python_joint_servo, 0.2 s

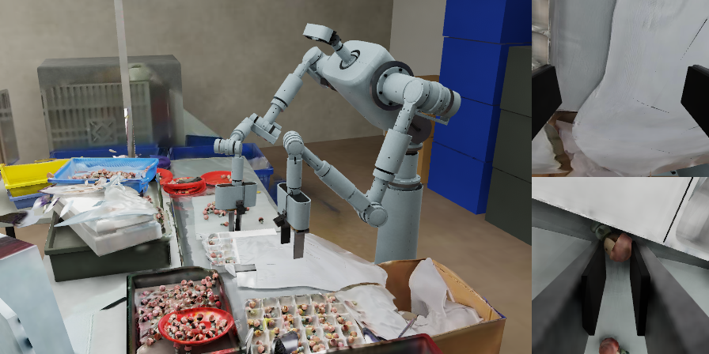R joints -1 103 -153 55 -150 81 -42, 518 20 20, 9 9 -99, 98 18 11, 17. L joints -156 -89 102 -113 -7 132 -17, 456 407 134, 1 -1 -100, 1 -100 1, 88. Camera 999 1680 857, -32 -88 -34, -94 34 0
right.servo_j([-0.025, 1.798, -2.679, 0.963, -2.611, 1.411, -0.739])
right.gripper.move(0.017)
left.servo_j([-2.724, -1.554, 1.784, -1.973, -0.128, 2.297, -0.290])
left.gripper.move(0.088)

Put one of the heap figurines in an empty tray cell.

right.servo_j([-0.023, 1.803, -2.680, 0.954, -2.614, 1.413, -0.739])
right.gripper.move(0.012)
